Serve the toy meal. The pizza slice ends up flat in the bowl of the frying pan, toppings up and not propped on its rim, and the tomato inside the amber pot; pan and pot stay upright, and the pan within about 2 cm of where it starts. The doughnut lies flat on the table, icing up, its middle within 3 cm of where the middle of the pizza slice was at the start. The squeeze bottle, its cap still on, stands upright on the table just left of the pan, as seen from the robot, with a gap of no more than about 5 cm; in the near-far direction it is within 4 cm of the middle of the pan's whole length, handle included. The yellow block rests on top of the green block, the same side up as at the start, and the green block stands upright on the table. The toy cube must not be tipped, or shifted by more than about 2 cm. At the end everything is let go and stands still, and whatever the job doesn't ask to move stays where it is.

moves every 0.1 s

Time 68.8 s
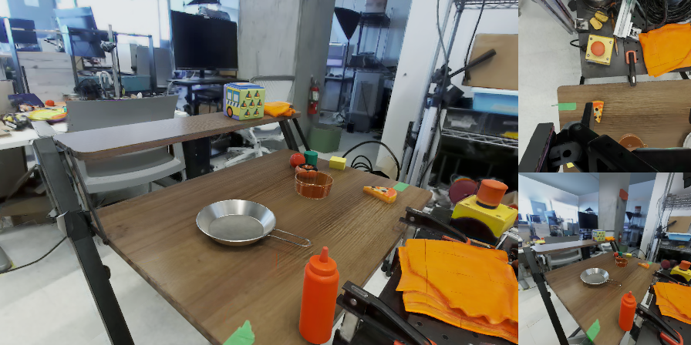C522 R578471373521597484432503427089e627392283

R500510504501501501493
R500521508501501501493
R499534513502502502500
R500543517503504503500
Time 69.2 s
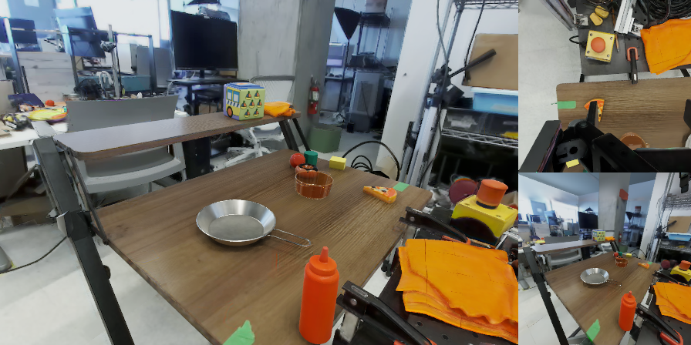C522 R578476375520597485431503427081e626391284

R500547519503504503500
R501548520503505503500
R501548520503505504500
R500547520503505504500
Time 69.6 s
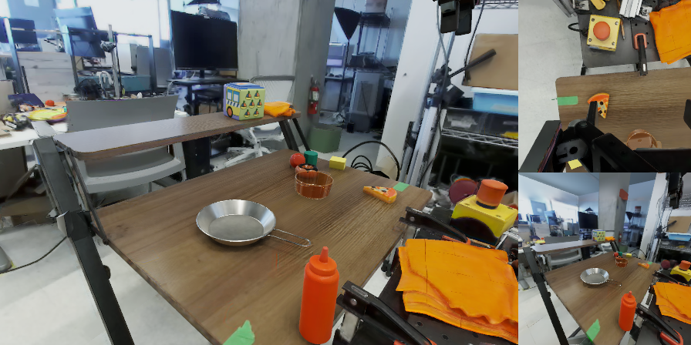C522 R578491381517598487429503429081e624391288

R500536515503505503500
R499536515503505503500
R498537516503505504500
R498542518503505505500
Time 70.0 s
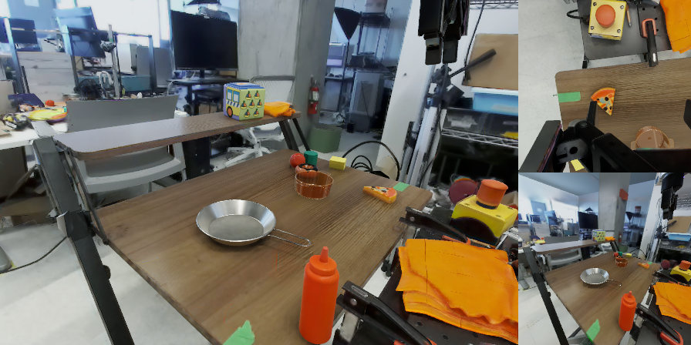C522 R578502385514598490427503431081e620391293

R500535514502504504500
R500537515502504504500
R499539516502504504500
R499543519503504504500
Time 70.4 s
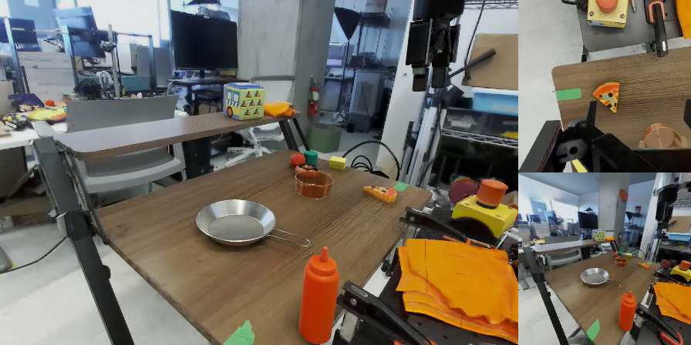C522 R577513389511599492425503434081e617392298

R500536516502504503500
R500538516502503503500
R500539518502503504500
R500543520503503505500
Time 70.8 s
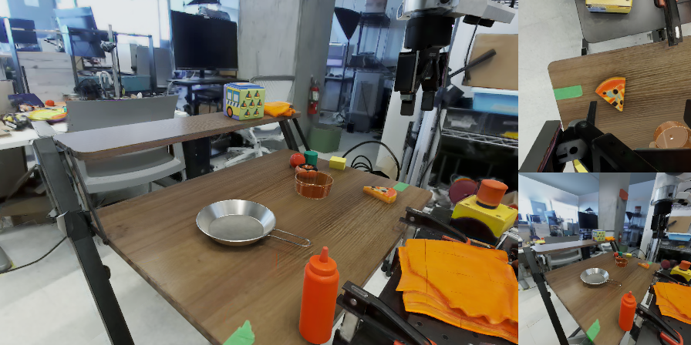C522 R577524393508599494422502437081e612394305

R501536517502503504500
R502538517502503503500
R501539518503502503500
R500541520503502504500
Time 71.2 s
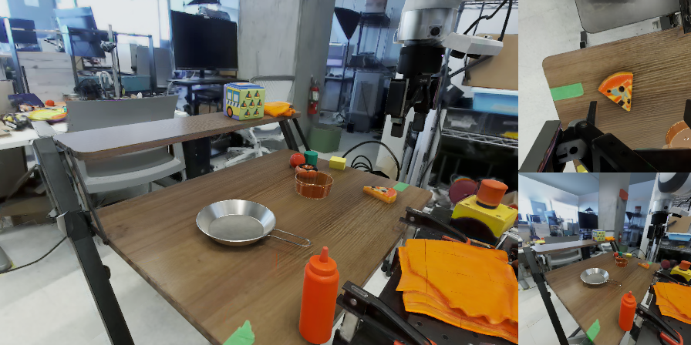C522 R577535397505600496420502440081e606397313

R501535518502502503500
R501533517502502503500
R500527517502501503500
R498523517502501503500
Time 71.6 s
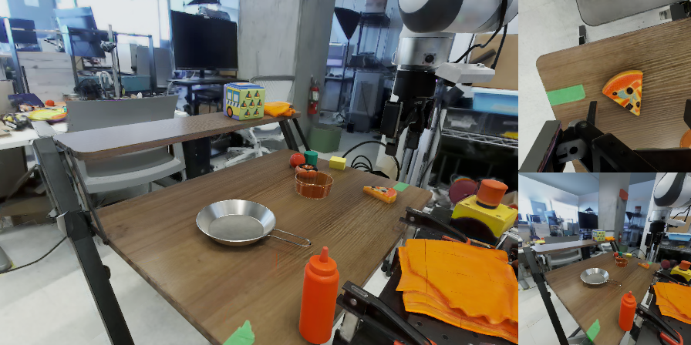C522 R578545400503600497419501442081e602400319

R497520516502501502500
R497517515
R497514514
R497512513501500502500
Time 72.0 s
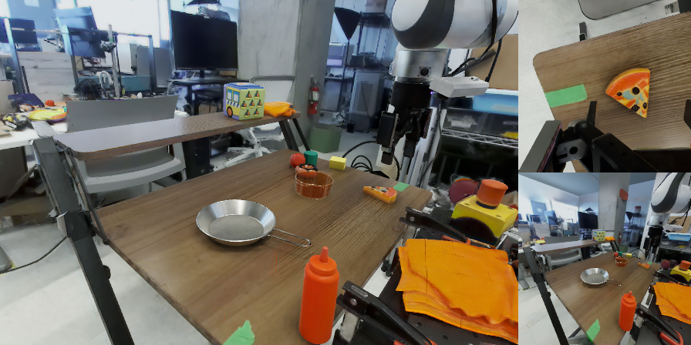C522 R578550402503600498418501443081e599403323

R497510513
R497510512501500503500
R497510512501500503500
R497508511
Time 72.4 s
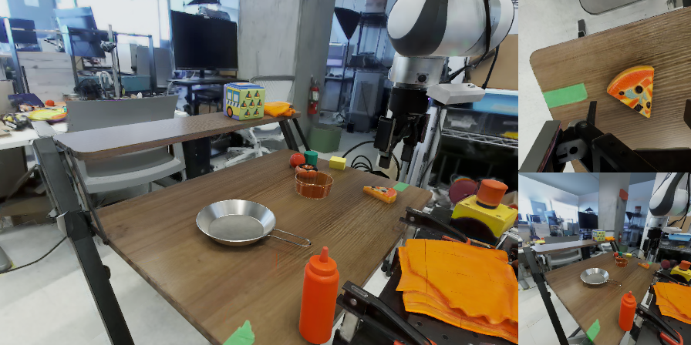C522 R577553403502600499418501443081e598404325

R498505509
R497503508
R497501508
R497500508
R497500508
R498500507
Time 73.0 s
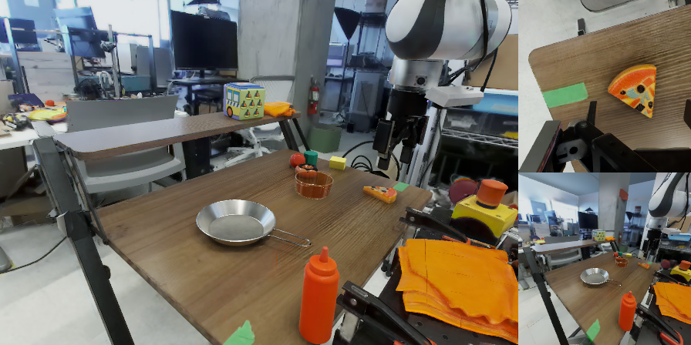C522 R577554404501600499418500443081e598405326

R498501507
R499501506
R499501505
R498501504
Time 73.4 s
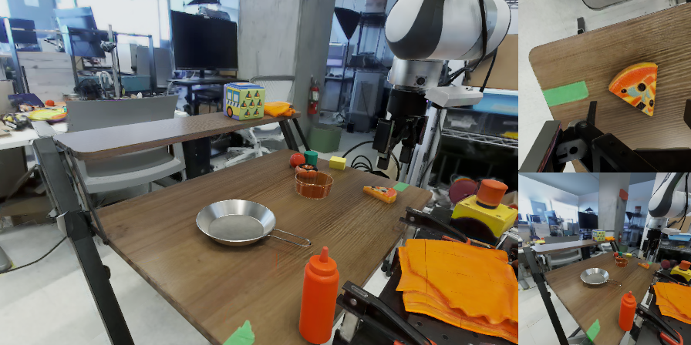C522 R577554405501600499418500443081e598405327

R498500504
R499500504
R499500503
R499500503
R499500502
R499500502
R499500502
R499500503
R499500503
R500500502
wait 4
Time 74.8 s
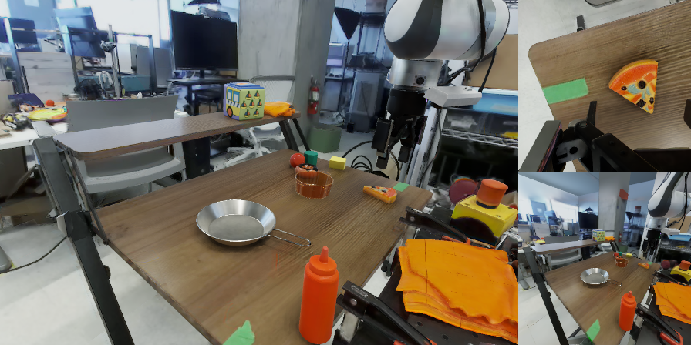C522 R577554405500600499418500443081e598406327

hold
R499510501
R498519501
R498531501500501500500
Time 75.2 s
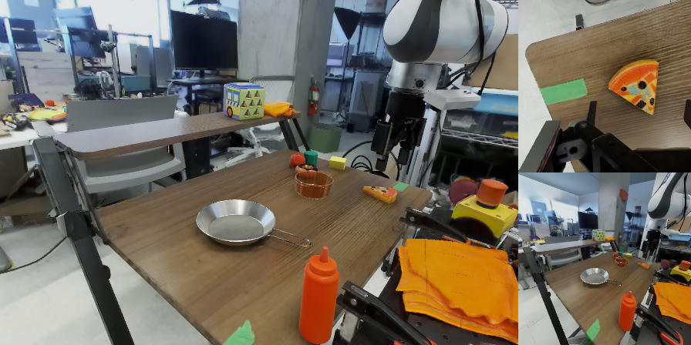C522 R577556405499600500418499443081e597407329

R498538502
R499538502
R500535503
R500526504
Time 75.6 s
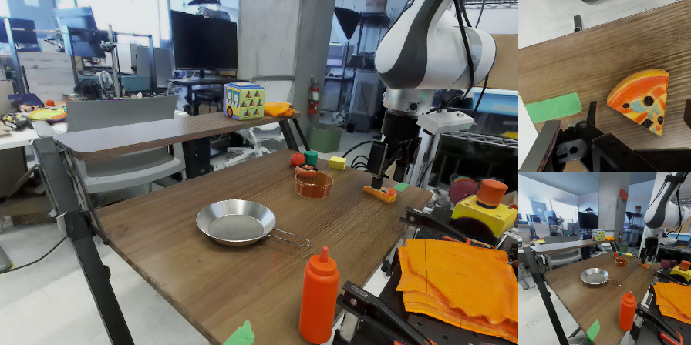C522 R577567405500600499417499444081e594412335

R499518504
R499510504501500500460
R499504503501500500460
R499500502501500500460
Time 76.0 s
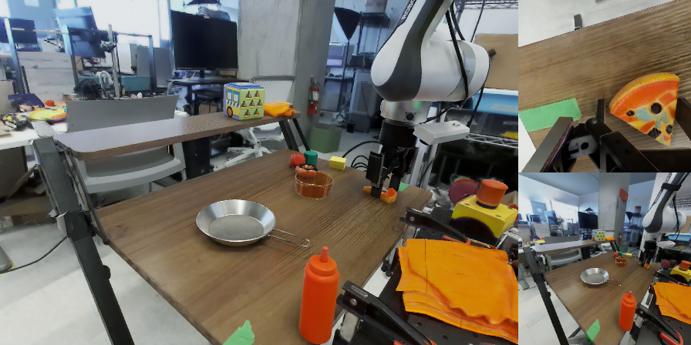C522 R577571405500600500417500444064e593415337

R499499501500500500460
R499498501500500500460
R500499500500500500460
R500499500500500500460
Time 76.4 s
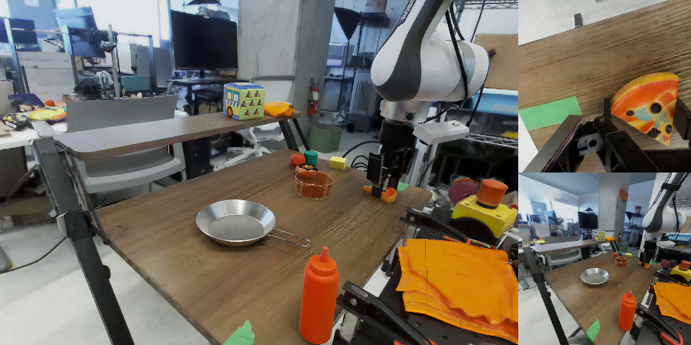C522 R576571406500600500417500444058e593415337

R500499499500500500460
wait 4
R501491495
R503483491
R497465488
R491449485
R479450477
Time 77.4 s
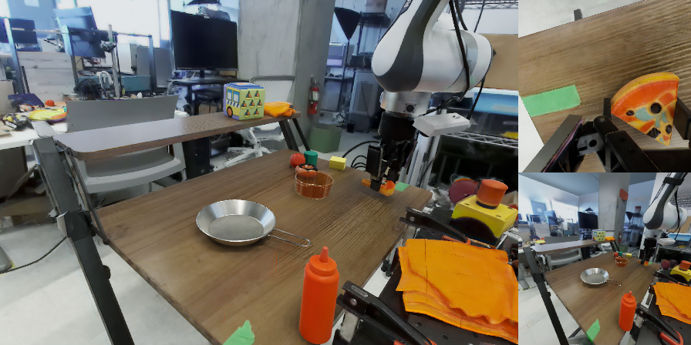C522 R575567406499600501418500443058e594413335

R470457470
R466469465498501498490
R465482464498501497490
R466491465498501497490
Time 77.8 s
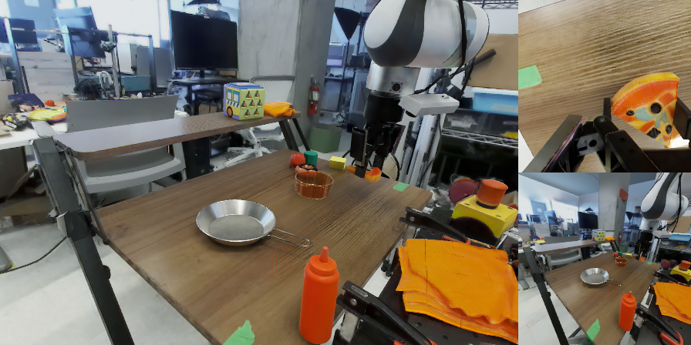C522 R561557400498600502418499442058e593407326

R468495467498502497490
R468496468498502497490
R466496469498502497490
R465497470498501497490
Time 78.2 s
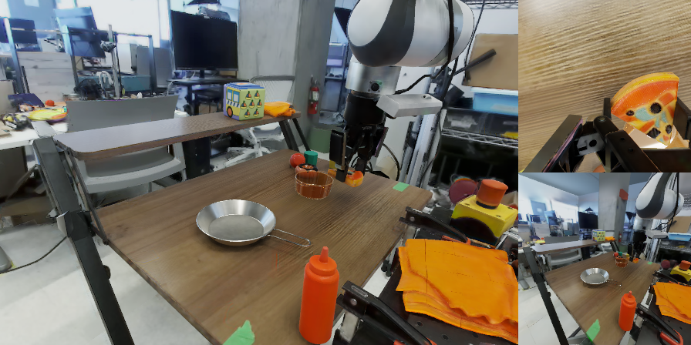C522 R549557393498600502418499443058e589407323

R464498471498501497490
R462498472498501497490
R462499475498502497490
R461500476499502497490
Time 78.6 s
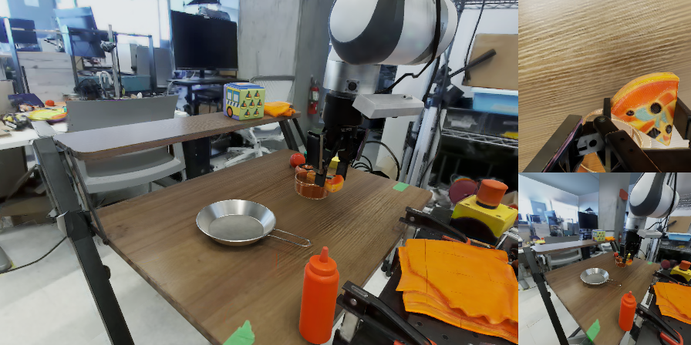C522 R538556386497600501418498442058e586407320

R460501477499502497490
R461502478499501496490
R460503478499501496490
R459503479499501496490
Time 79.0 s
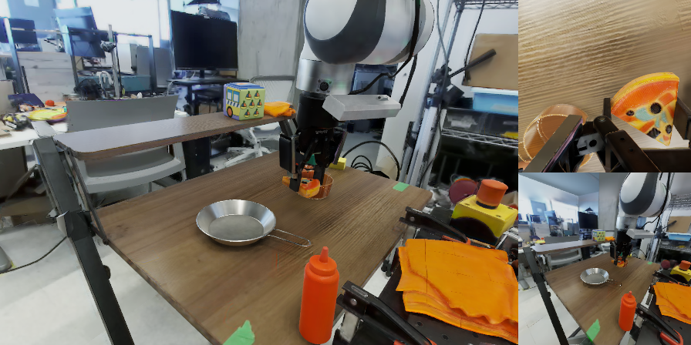C522 R524556378497600501418498442058e580408318

R460503479499502496490
R460503479499502496490
R460503479499502496490
R462503481499501496490
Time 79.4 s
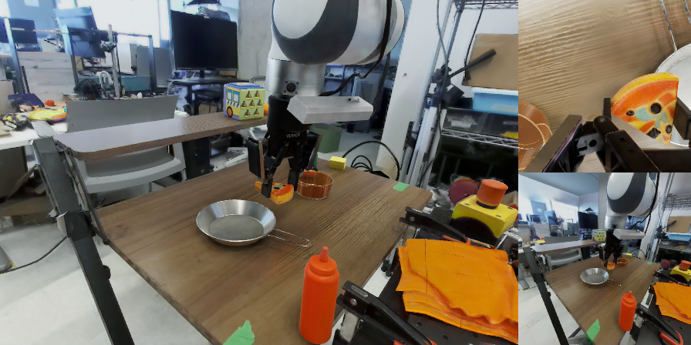C522 R511557372497600500418497443058e575411316

R473503486500501496490
R478503489500501496490
R482502491500501496490
R484501492500502496490
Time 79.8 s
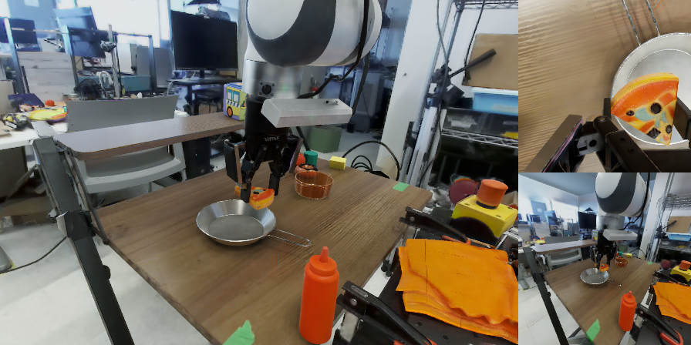C522 R502557368496600500418497443058e572413315

R485501492500502496490
R488501493500501495490
R491501494500501495490
R493501495500501496490
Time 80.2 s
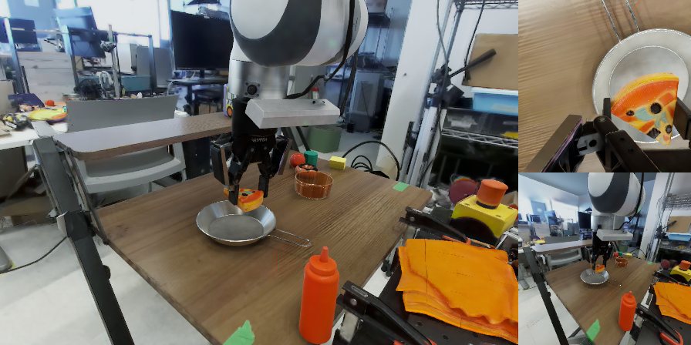C522 R498558366497600500418497443058e570414314

R493501495500501496490
R494501495500501496490
R494500494500501496490
R497500495500501496490
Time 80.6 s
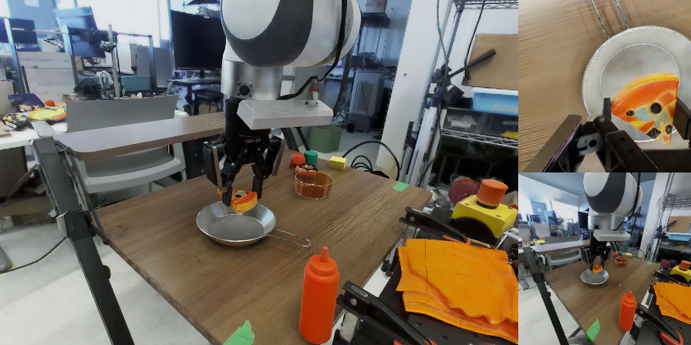C522 R495558365496600500418497443058e569415314

R499500497500501496490
R502500498500502496490
R503500499500502496490
R503500498500502496490
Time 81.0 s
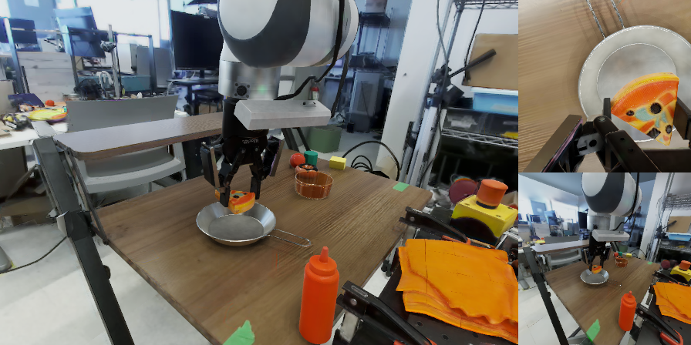C522 R495558365496600500418497443058e568415314

R503499498500501496490
R503499499500501496490
R503499499500501496490
R503499498500501496490
R503499498500501496490
R503500498500501496490
R503500498500501496490
R503500498500501496490
R503499498500501496490
R503499498500501496490
R502499499501501496490
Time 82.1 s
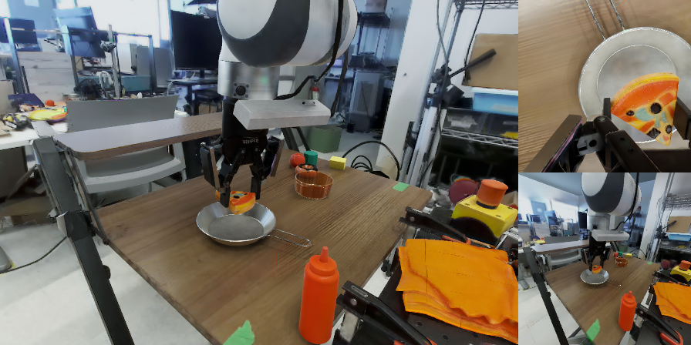C522 R495558364497600499418497443058e568415314

R502499500501501497490
R502500500501501497490
R503500500501501497490
R503500500501501497490
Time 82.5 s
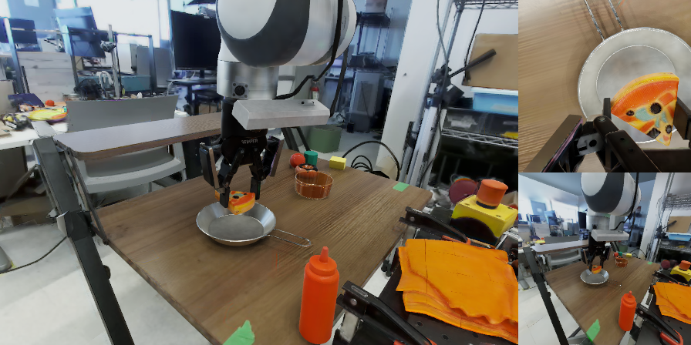C522 R495558364498600499418498443058e568415314

R503500500501501497490
R503499501
R503499501
R502499501
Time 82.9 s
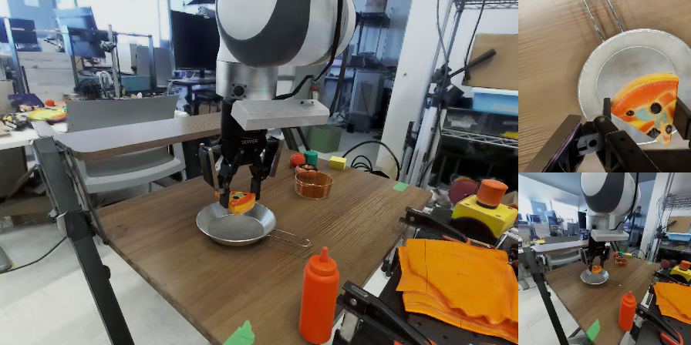C522 R495558364498600500417498444058e568415314

R502499501
R502499502
R502500502
hold
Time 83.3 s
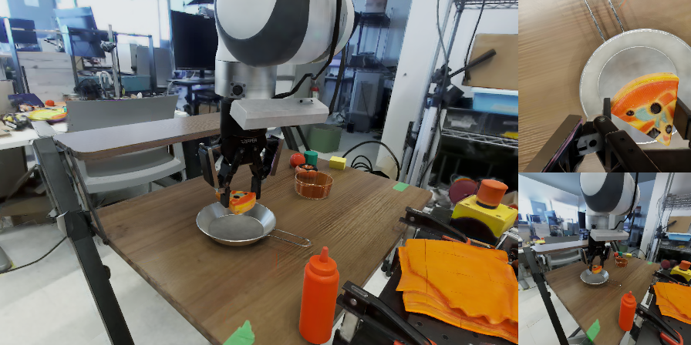C522 R495558364500600500417500444058e568415313

hold
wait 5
R499507499
R497515499
R497523499
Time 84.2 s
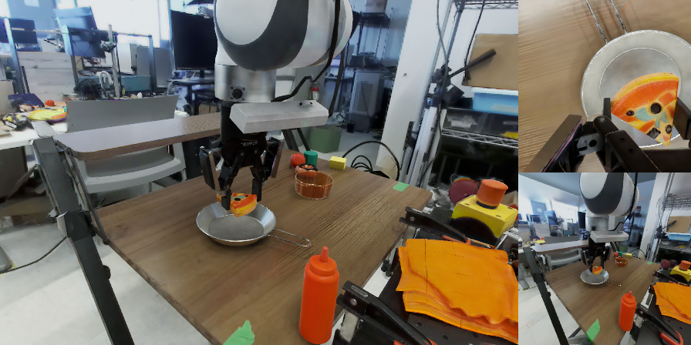C522 R496560364501600500417501444058e567416314

R496528499
R495527500
R493525501
R493519501500500503490
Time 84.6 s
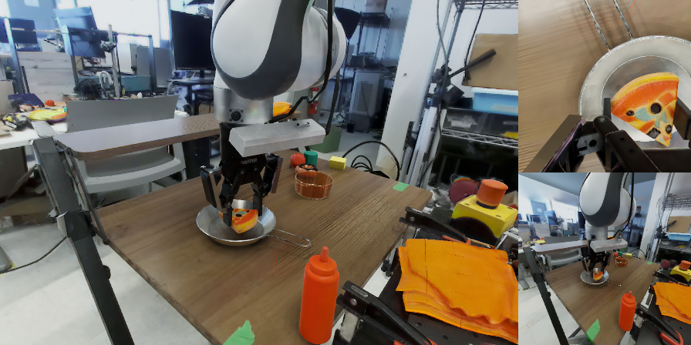C522 R497567364503600500417503444058e563420315

R492515501500500503490
R492509500500500504514
R492505500500500504512
R493502500500500504512
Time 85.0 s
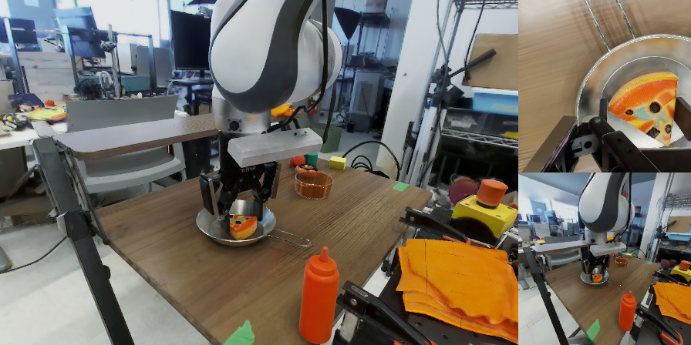C522 R496570364504600500418503443067e562423316

R493501499500500504506
R494501499500500504500
R494501499500500504500
R494501499500500504500
R494501499500500504500
R494501499500500504500
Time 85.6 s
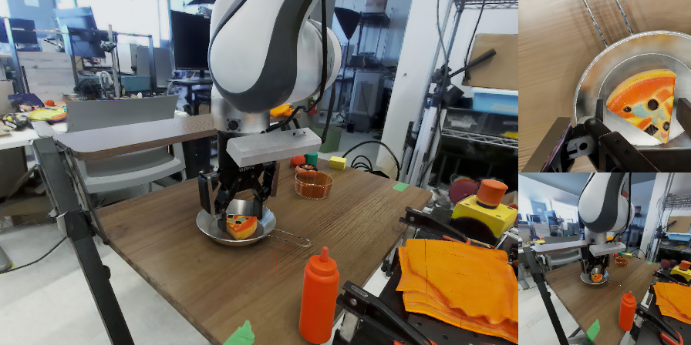C522 R495570364503600501418502443070e562423316

R496501498500500503500
R499501498
R506493496
R511485494
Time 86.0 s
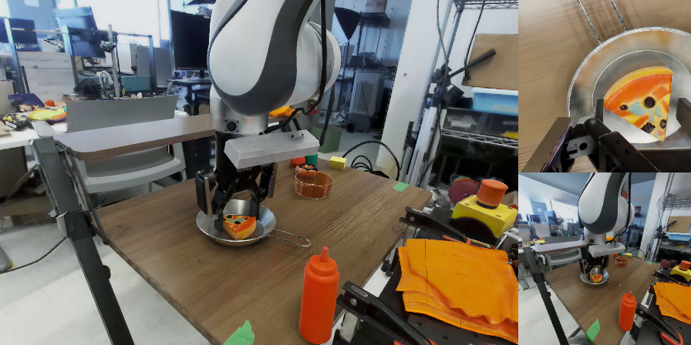C522 R494570364501600501418501443070e562422316

R511466493
R511447493
R513430489499500501490
R518420483498500499490
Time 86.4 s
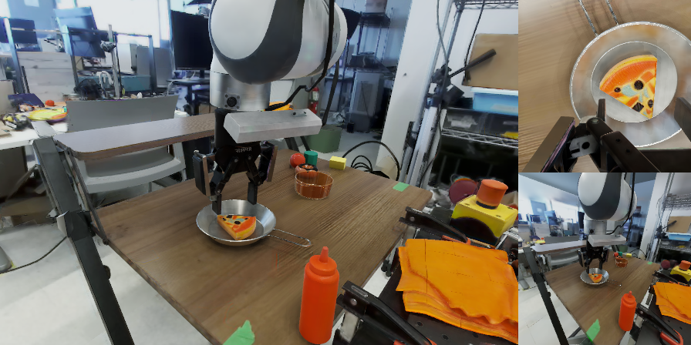C522 R493559364498600501418499443063e567417313

R527423469498499498493
R534430457499499497500
R539451448499499497500
R542469444500499497500
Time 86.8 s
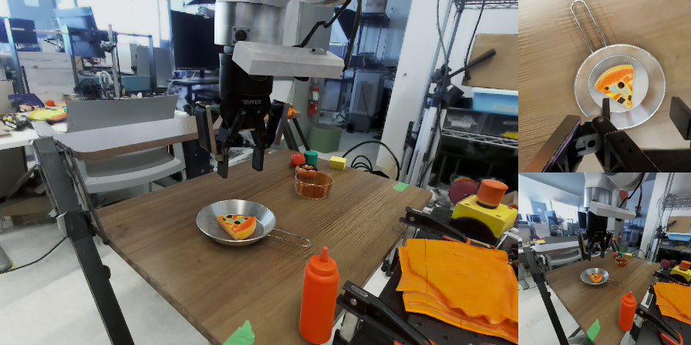C522 R496541355498600500418498442060e578405306

R543482446500499497500
R542489449
R539490451
R536490452
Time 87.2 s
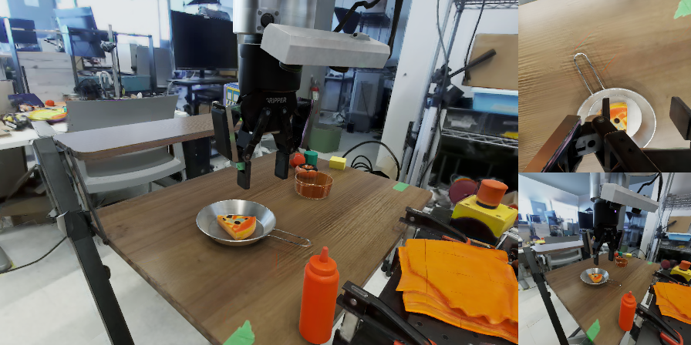C522 R504539341501600499419500442060e586399301

R534490452
R534490451
R532490454
R527491465
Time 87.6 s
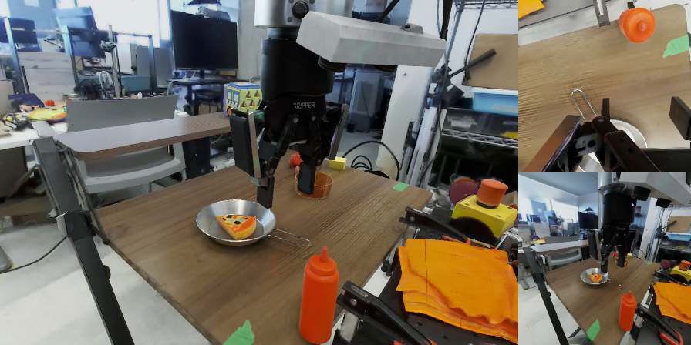C522 R510537328501600499419500442060e593396296

R524491471
R522492476501499501500
R520493478
R519494479
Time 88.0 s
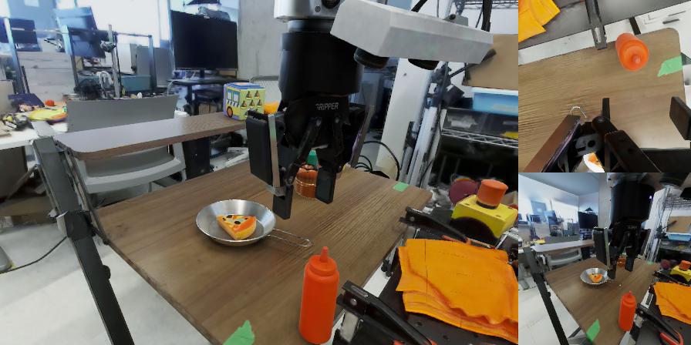C522 R514536321501600499419500441060e598394294

R517495482
R515495484
R514495486
R513495487
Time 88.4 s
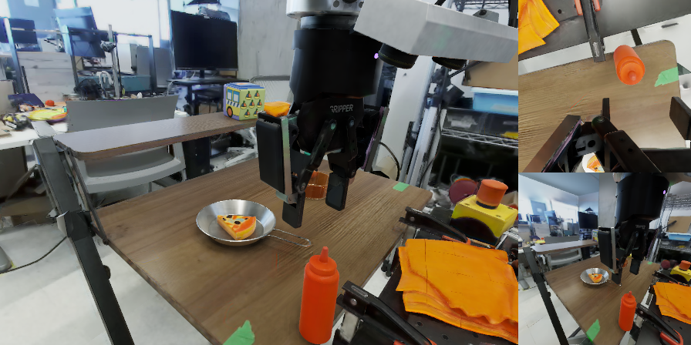C522 R516536317501600499419500441060e600394293

R513495488
R513495488
R512496491
R511496494
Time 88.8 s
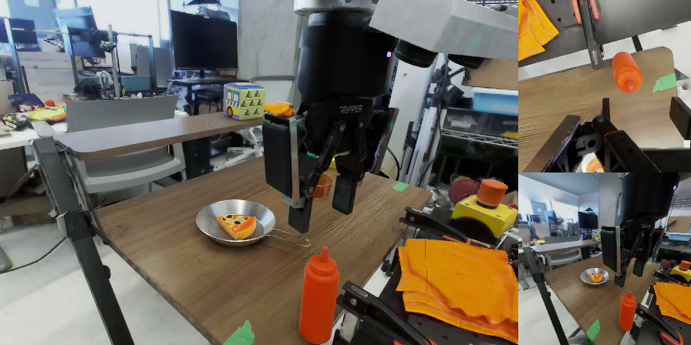C522 R517536315501600499419500441060e602393292

R509496496
R509497497
R508497497
R508497497
R508497497
R508497497
R508497497
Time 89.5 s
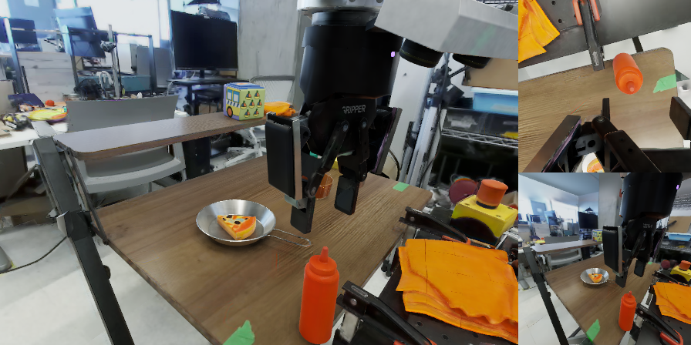C522 R517536314501600499419500441060e602393292

R507497497
R506497497
R503498499
hold
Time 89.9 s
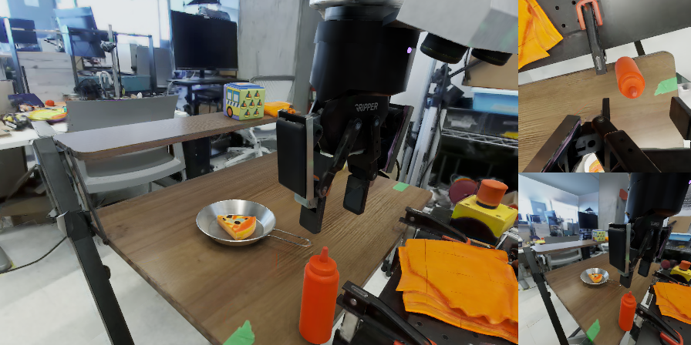C522 R519535313500600500419500441060e605392291

hold
hold
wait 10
R498509500
R496517500
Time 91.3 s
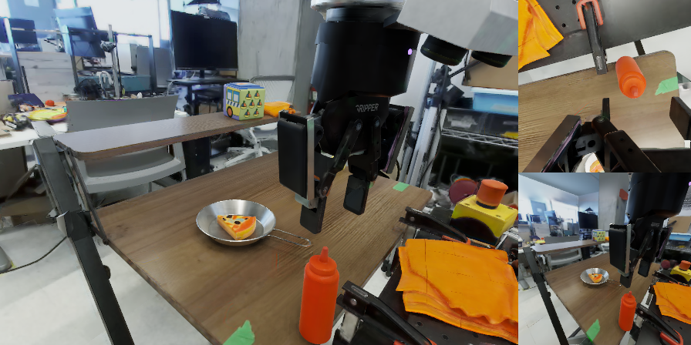C522 R519535314500600500419500441060e604393291

R495529500
R494539500
R495542500
R496541500
